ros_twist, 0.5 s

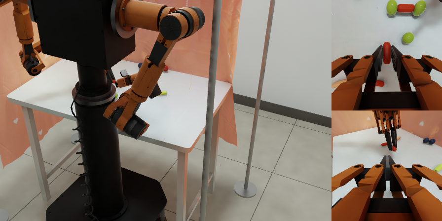R 317 114 104, 43 74 -53, 87 -50 0, 0. L 398 207 64, 5 -37 -93, -99 -14 0, 17. Camera -1054 -867 1056, 74 39 -55, 47 -88 0

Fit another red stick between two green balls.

right_twist: {linear: {x: 0.000, y: 0.000, z: 0.000}, angular: {x: 0.00, y: 0.00, z: 0.00}}
right_gripper: {position: 0.000}
left_twist: {linear: {x: 0.000, y: -0.035, z: -0.006}, angular: {x: -0.16, y: 0.17, z: 0.49}}
left_gripper: {position: 0.012}
